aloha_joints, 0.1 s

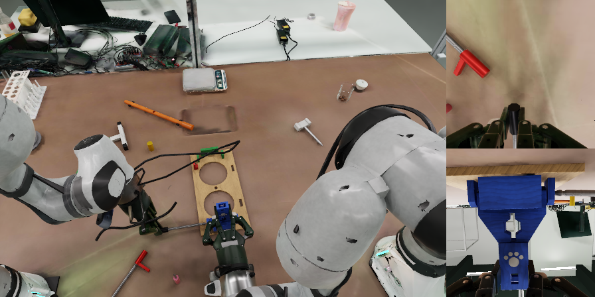R joints 88 39 15 -123 -86 79 -17, 157 -31 118, 100 7 -3, -7 100 1, 34. L joints -31 7 -34 -157 -62 162 -102, 155 166 36, -22 -28 -93, 96 10 -25, 15. Camera -202 3 857, 62 -6 -79, -10 -99 0
[-0.544, 0.114, -0.585, -2.740, -1.077, 2.828, -1.781, 0.17, 1.540, 0.673, 0.266, -2.150, -1.493, 1.386, -0.304, 0.39]

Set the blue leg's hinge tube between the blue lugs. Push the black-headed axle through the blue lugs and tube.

[-0.552, 0.129, -0.580, -2.726, -1.049, 2.833, -1.808, 0.00, 1.540, 0.673, 0.266, -2.150, -1.493, 1.386, -0.304, 0.00]
